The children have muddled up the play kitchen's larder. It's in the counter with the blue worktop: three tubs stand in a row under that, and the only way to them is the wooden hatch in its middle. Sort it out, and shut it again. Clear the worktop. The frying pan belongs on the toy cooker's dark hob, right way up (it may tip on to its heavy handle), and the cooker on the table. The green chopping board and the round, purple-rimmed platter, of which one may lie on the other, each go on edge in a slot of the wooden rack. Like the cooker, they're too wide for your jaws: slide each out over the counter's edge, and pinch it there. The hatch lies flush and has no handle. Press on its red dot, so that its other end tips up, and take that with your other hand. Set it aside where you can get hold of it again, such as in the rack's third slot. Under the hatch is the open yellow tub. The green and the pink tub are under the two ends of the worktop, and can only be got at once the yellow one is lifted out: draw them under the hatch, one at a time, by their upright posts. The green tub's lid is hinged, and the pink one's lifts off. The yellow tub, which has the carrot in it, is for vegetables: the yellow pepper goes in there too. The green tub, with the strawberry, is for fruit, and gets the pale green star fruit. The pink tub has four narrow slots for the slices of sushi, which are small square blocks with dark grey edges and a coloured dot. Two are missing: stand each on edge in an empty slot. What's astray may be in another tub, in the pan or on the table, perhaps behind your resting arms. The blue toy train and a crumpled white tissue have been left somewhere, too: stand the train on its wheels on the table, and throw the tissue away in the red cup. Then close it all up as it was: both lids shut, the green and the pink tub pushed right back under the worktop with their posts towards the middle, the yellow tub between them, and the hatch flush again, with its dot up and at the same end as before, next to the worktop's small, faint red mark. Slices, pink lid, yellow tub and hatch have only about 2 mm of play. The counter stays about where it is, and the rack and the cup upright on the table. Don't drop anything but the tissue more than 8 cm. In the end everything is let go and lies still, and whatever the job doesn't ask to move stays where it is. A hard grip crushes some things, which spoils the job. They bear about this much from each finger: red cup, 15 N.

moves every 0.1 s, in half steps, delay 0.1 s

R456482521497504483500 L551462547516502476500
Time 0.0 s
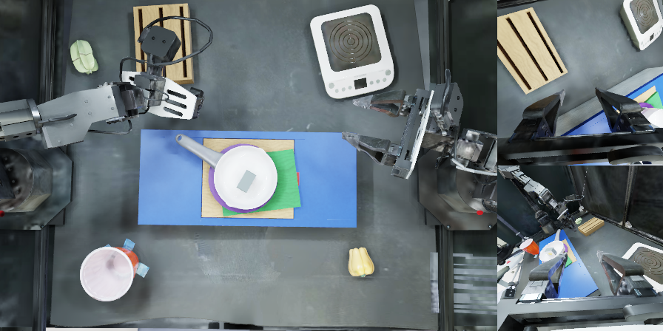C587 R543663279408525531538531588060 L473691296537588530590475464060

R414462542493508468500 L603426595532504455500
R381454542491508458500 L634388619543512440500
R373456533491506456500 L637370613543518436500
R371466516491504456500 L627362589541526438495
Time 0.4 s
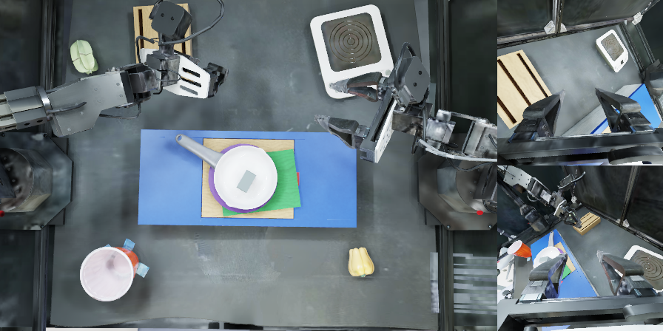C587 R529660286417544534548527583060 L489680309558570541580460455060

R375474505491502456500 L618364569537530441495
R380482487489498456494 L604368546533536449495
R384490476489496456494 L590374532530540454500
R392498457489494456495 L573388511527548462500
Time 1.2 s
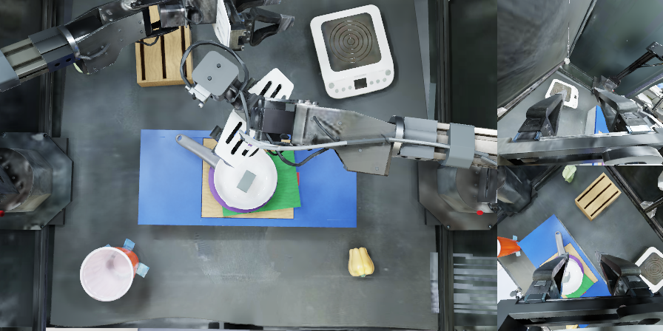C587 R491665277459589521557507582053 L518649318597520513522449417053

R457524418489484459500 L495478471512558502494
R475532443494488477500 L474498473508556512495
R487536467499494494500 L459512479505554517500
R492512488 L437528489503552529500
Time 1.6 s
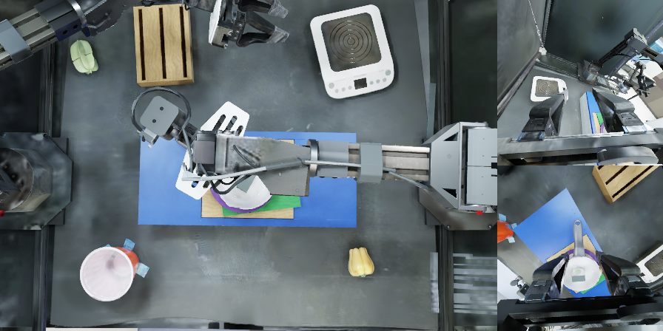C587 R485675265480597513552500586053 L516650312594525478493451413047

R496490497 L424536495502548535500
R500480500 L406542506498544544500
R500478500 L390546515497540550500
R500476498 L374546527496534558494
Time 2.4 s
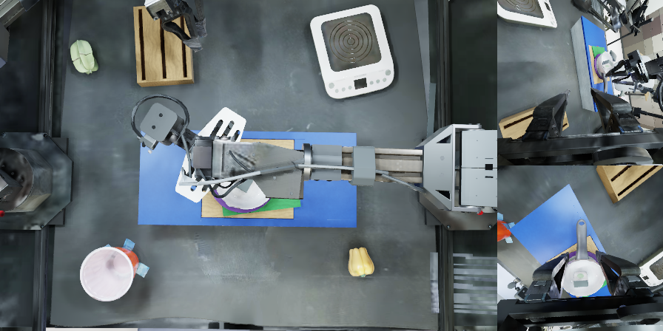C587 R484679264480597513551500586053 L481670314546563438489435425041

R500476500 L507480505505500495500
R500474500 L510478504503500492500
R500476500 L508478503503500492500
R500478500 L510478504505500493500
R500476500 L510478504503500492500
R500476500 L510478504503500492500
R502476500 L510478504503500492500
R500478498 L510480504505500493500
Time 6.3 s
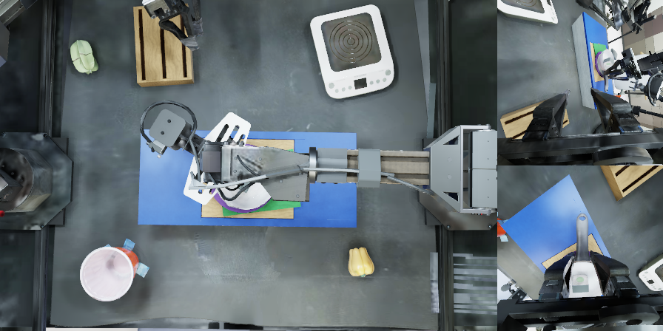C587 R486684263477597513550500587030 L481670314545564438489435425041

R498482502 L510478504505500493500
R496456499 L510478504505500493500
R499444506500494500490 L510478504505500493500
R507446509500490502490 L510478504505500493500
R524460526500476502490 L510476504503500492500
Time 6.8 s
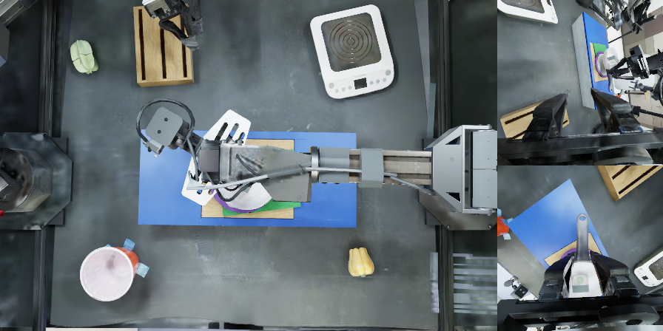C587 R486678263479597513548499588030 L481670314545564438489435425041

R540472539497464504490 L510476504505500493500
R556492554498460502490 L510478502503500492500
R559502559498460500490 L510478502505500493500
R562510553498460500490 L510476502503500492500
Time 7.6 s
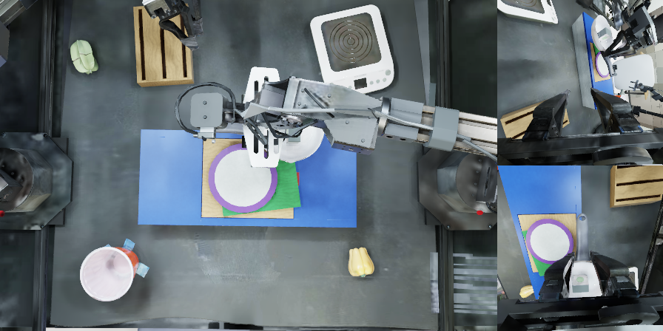C587 R505674277474597501498499600030 L481670314545564438489435425041

R562518549496460497490 L510478504505500493500
R561520547496460497490 L510476502505500493500
R563522547496458497490 L510476502503500492500
R563522545494458499490 L510478502503500492500
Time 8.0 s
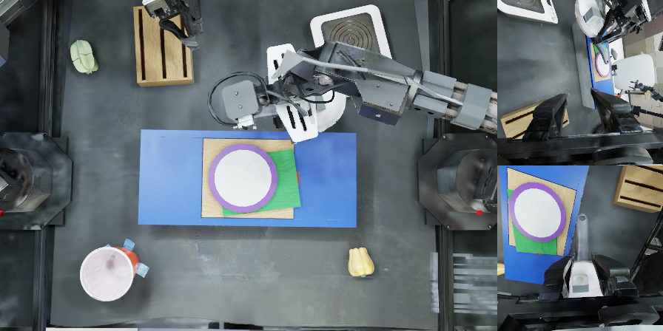C587 R515676285475597494470498595030 L481670314545564438489435425041

R563524545494460497490 L510476504503500492500
R563524545494460497490 L510478504505500493500
R564524543494460497490 L510478502503500492500
R565526544492460497490 L510478502503500492500
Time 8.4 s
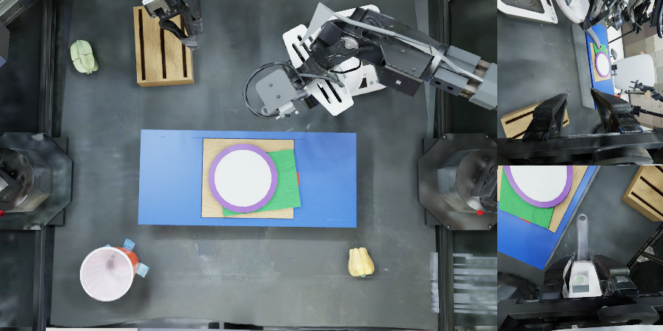C587 R526678293478597488444497583030 L481670314545564438489435425041

R565528544492460497490 L510478504503500492500
R565528544494460497490 L510478502503500492500
R565530544492460497490 L510476502505500493500
R564532543492460497490 L510478502505500493500
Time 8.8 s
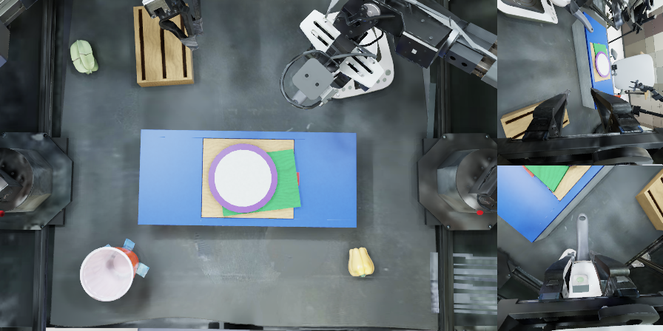C587 R537681302482597483423497564030 L481670314545564438489435425041

R564536541492460497490 L510478502503500492500
R546534526493476495490 L510478504503500492500
R541536521491478494490 L508478503505500493500
R535538518491474494490 L510478502505500493500
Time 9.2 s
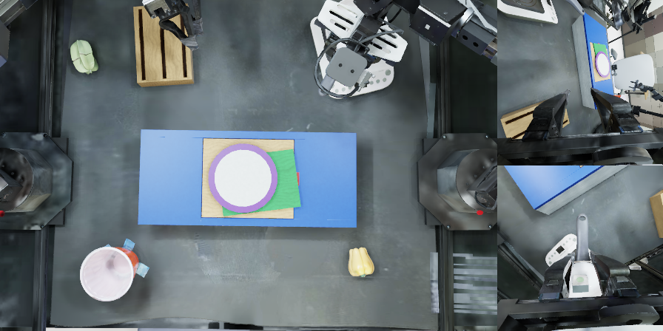C587 R546683309486597481411496545030 L481670314545564438489435425041

R537538519491474494490 L510478502503500492500
R530540513493486495490 L510478504503500492500
R521542506491496494490 L508478503503500492500
R512542502493498495490 L510478504505500493500
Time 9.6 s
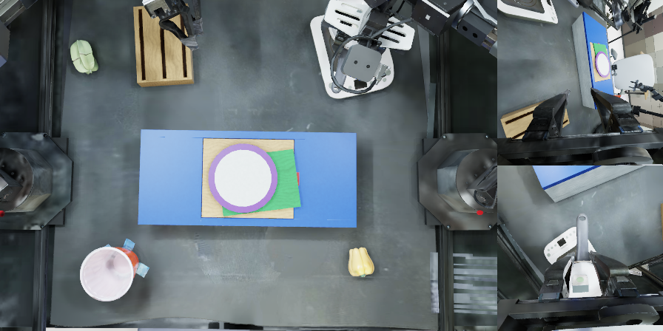C587 R550686312490597479406497533030 L481670314545564438489435425041

R512542502493500495490 L510476502505500493500
R512538500492500497490 L510478502505500493500
R512538500492500497490 L508478503503500492500
R512538500492500497490 L510476504503500492500
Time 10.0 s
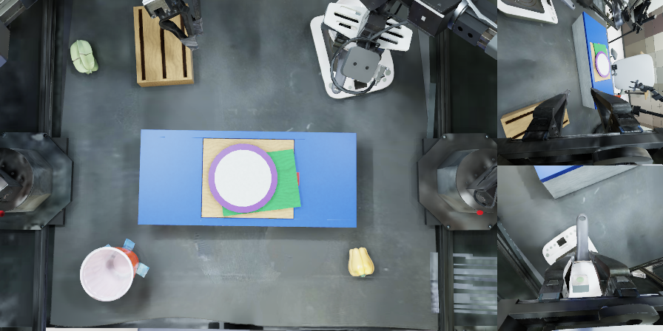C587 R551689313490597479405497532030 L481670314545564438489435425041

R510534500492500497490 L510478502505500493500
R509528497492500497490 L510478502505500493500
R511524498490502496490 L510478502503500492500
R511522496490502496490 L510478502503500492500
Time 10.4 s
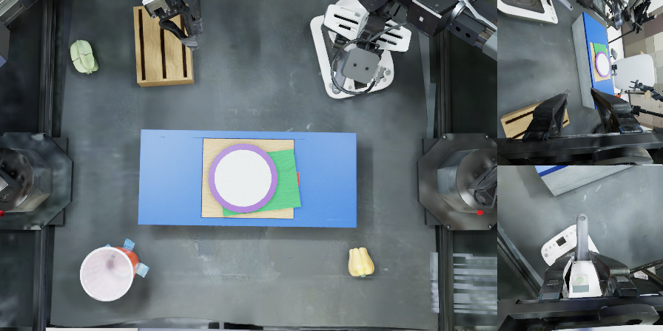C587 R551691313490597479405497531030 L481670314545564438489435425041

R509520497490502496490 L510476504505500493500
R509520497492502497490 L510478502503500492500
R509520495490502496490 L510478504505500493500
R507520495492502497490 L510478504503500492500
R509520495492502497490 L510478504503500492500
R509520495492502497490 L510478502503500492500
R507520497492502497490 L510478502505500493500
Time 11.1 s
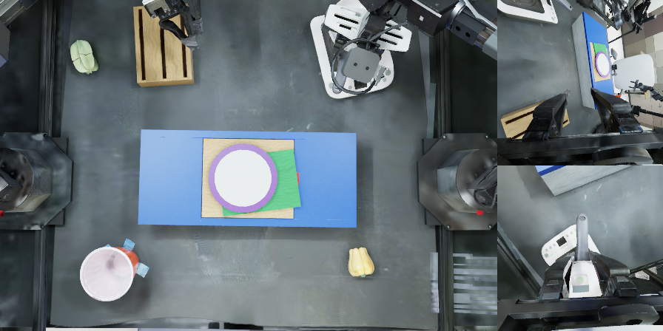C587 R551692313490597479405497532030 L481670314545564438489435425041

R507518497492500497490 L510478502505500493500
R507518495492500497490 L510478502503500492500
R507518495492500497490 L510476504503500492500
R507518495492500497490 L510478504503500492500
R507518497492502497490 L510478502505500493500
R507518497492502497490 L510478502505500493500
R507518497492502497490 L510478502505500493500
R507518497492502497490 L510478504505498493500
R507516495492500497490 L510476504503500492500
R507518497492500497490 L508476503503500492500
R507518497492502497490 L508478501503500492500
R507518497492502497490 L510478502505500493500
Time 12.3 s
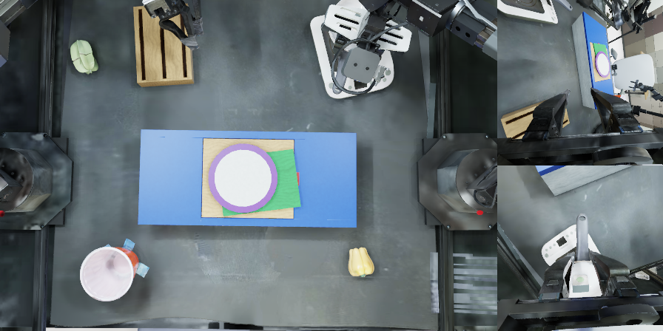C587 R551692313490597479405497531030 L481670314545564438489435425041

R507518495492502497490 L510478502505500493500
R507516497492502497490 L510478502503500492500
R507518497492502497490 L510478502503500492500
R513532496492502497490 L531494471481504507500
R519546495492502497490 L557508439458508521500
R517552495492502497490 L574520413444512529500
R515554496493502495490 L582520403440516528500
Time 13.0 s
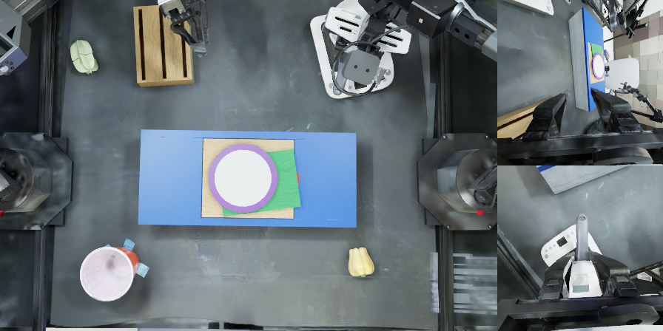C587 R552694313490597479405497532030 L485674309538557427497422438041

R509552495492502497490 L571522417448514521500
R509552493492502497490 L559528431455512516500
R510542492490502496490 L539538462475506506500
R509530493490502496490 L523546484490502496500
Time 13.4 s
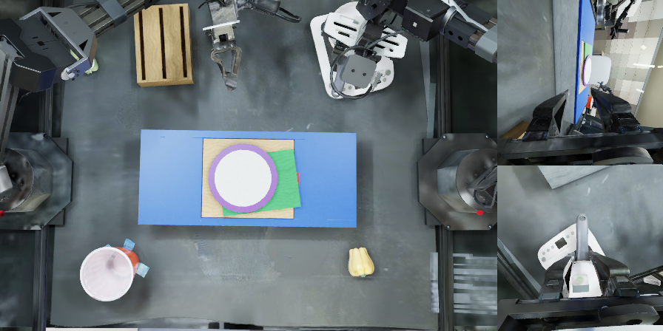C587 R553700313490597480405497532030 L495683295523536409510407465041

R509524493490500496521 L515522496499500492500
R509520493492500497521 L510500502501498492500
R509520493492502497517 L510484502504500490500
R509520493492502497500 L508482503504500490500
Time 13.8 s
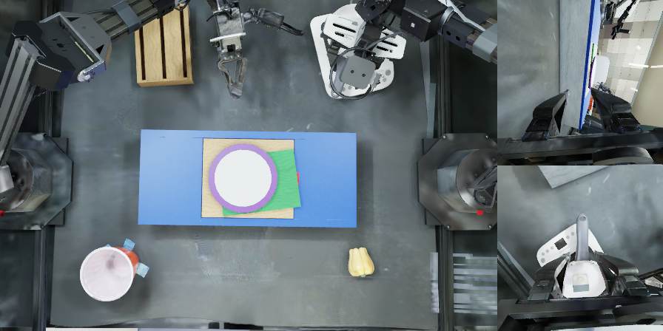C587 R553701313490597479405497532049 L497690294522533408511406469041

R509518493492502497500 L508482501501500492500
R509518493492502497500 L508480501501500492500
R509518493492502497500 L508478501503500492500
R509520493492502497500 L508478501504500490500
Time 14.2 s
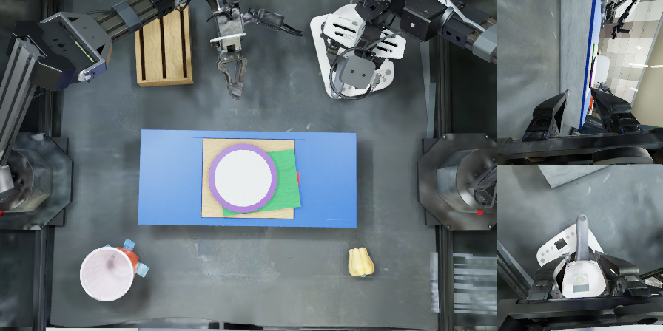C587 R553701313490597479405497532050 L497691294521533408512406469041

R507518493492502497500 L508478501504500490500
R510520492490502496500 L510476502504498490500
R509518495492502497500 L510476502504500490500
R509518493492502497500 L508476501501500492500
R511520494491502494500 L508476501501500492500
R509480493492502497500 L508474501504500490500
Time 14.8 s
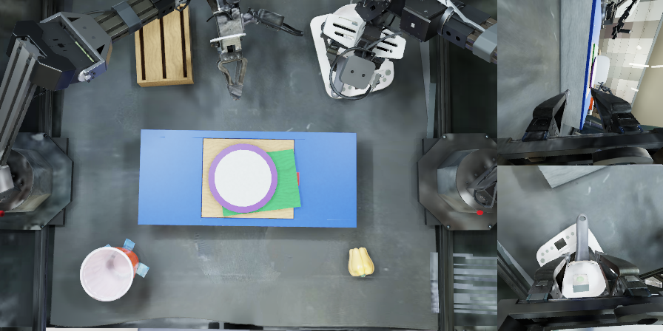C587 R553701313490597479405497532050 L497691294521533408511406468041

R509444493493502495500 L510476502504498490500
R493426493499512494500 L508476501501500492500
R480432488503520492500 L508476501501500492500
R452458471512530492492 L508476501503500492500
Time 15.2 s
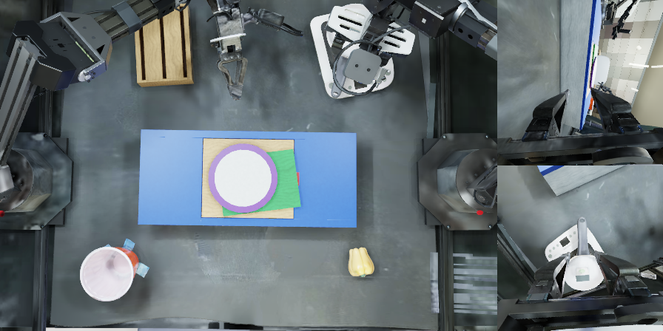C587 R553691312492598480407500537050 L497691294521533408511406468041

R433476456516540491492 L510476502504498490500
R418490443519544495490 L510476502504498490500
R415492441520544501494 L508476501501500492500
R418496435517544507491 L506476501501500492500
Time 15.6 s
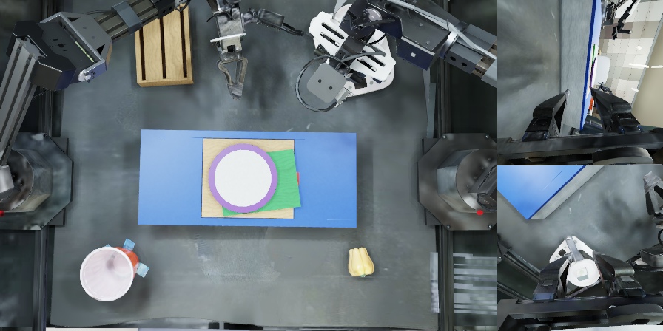C587 R542685305491599493420497560039 L497691294522534408511406468041

R419496431514544513493 L508476501501500492500
R421500419509544516490 L508476501501500492500
R422504411507544519493 L508476501501500492500
R426504402502540523491 L510476502504500490500
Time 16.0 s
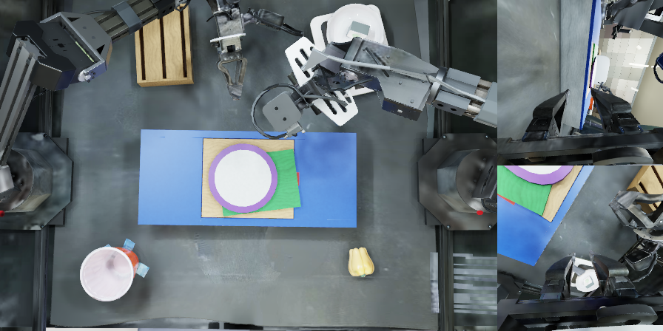C587 R527682292481598506443484581027 L497691294521533408511406468041

R429502394500538524494 L508476501503498492500
R434502387493538527491 L508476501503498492500
R438502380489536531493 L508476501501500492500
R443502370482534531492 L508476501501500492500
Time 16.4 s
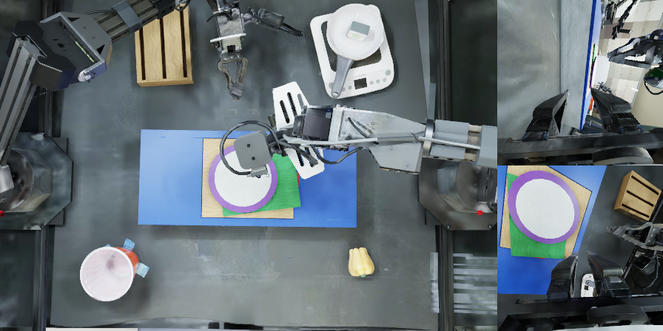C587 R514680273466593512471478593015 L497691294522533408511406468041

R449504363478532533495 L508476501501500492500
R460508357470528531495 L508476501501500492500
R468510354466526531500 L508476501503500492500
R480528391474516520496 L510476502504500490500
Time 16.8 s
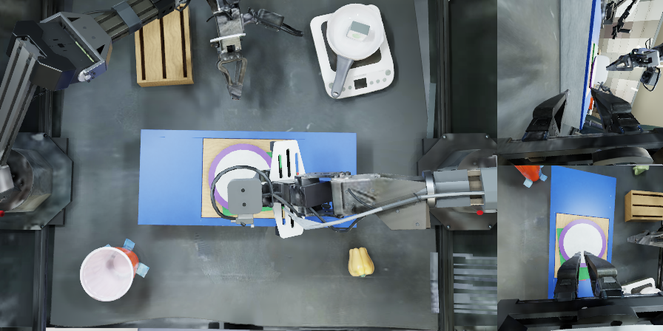C587 R505678248449586506496491599003 L497691294521533408511406469041

R489544425484508511500 L510476502504498490500
R493564468493504503500 L510478502503498492500
R497582491 L508476501503500492500
R502566498501498494500 L508476501501500492500
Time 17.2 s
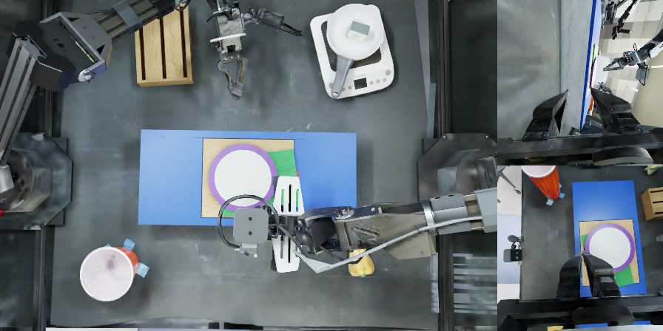C587 R502682235440580500502501600000 L497691294522533408511406468041

R502544502501500494500 L508476499501500492500
R502530502501500494500 L508476499501500492500
R502528502501500494500 L510476500504500490500
R502528502501500494500 L508476501501500492500
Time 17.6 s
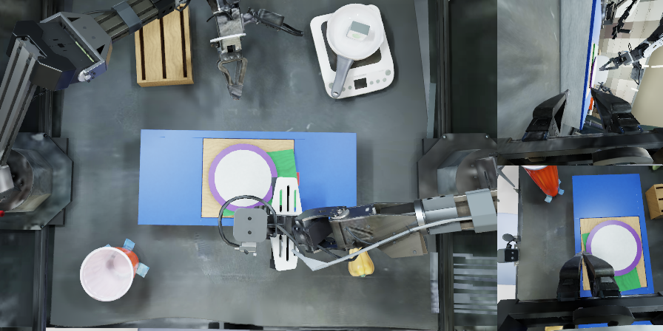C587 R502686235440580500502501600000 L497691294521533408511406468041

R502528502501500494500 L508476501501500492500
R504528503501500494500 L508474501504500490500
R504528503501500492500 L508476501503498492500
R504528503501500494500 L510476504504498490500
R501526504501502494500 L508476501501500492500
R502526502501500494500 L508476501501500492500
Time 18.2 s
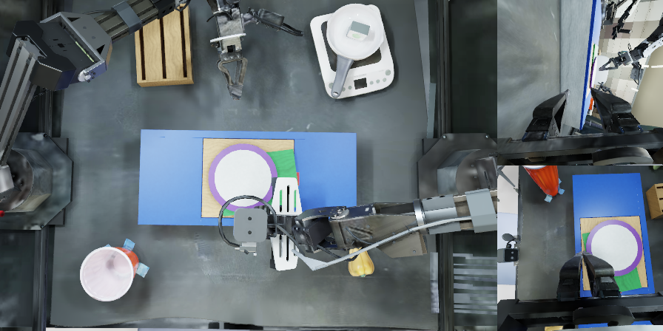C587 R502686235440580500502501600000 L497691294521533408511406468041

R502526502501500494500 L508476499501500492500
R502526502501500494500 L508476501501500492500
R502526502501500494500 L508476501501500492500
R502526502501500494500 L510476502503500492500
R502524502501500494500 L510478502503498492500
R502520502 L510478504504498490500
R502512502 L510476502504498490500
R502510502 L508476501501500492500
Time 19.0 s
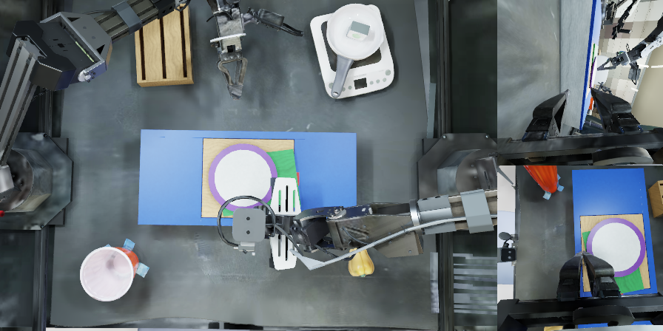C587 R502688235442581500502501600000 L497691294522533408512406468041

R502510502 L508474499502500490500
R502510502 L508476501502500490500
R502510502 L508476501503500492500
R502510502 L508476499501500492500
R502510502 L508476501502500490500
R502510502 L508476501502500490500
R502510500 L508476501504500490500
R500506502 L508476501502500490500
R502504502 L508476501502500490500
